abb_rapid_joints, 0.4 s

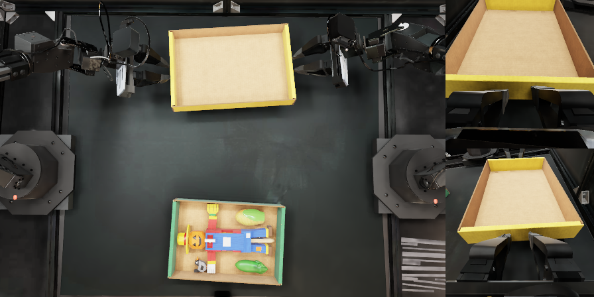R joints -68 10 42 -98 -56 52, 261 -171 84, -8 86 -50, 99 2 -13, 25. L joints 58 7 47 84 -46 -50, 239 141 84, 1 -86 -50, -99 -9 13, 24. Camera 1 3 847, 7 0 -100, 1 -100 0
T_ROB_R: MoveAbsJ [-68.4,10.3,41.9,-97.8,-55.8,52.1], vmax, fine, tool0;
T_ROB_R: g_MoveTo 25.2;
T_ROB_L: MoveAbsJ [58.0,7.0,46.7,84.4,-45.6,-49.5], vmax, fine, tool0;
T_ROB_L: g_MoveTo 24.3;

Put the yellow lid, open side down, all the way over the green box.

T_ROB_R: MoveAbsJ [-61.2,-1.8,46.0,-105.2,-58.5,78.1], vmax, fine, tool0;
T_ROB_R: g_MoveTo 23.7;
T_ROB_L: MoveAbsJ [53.0,-2.9,47.7,98.1,-49.5,-79.2], vmax, fine, tool0;
T_ROB_L: g_MoveTo 23.5;
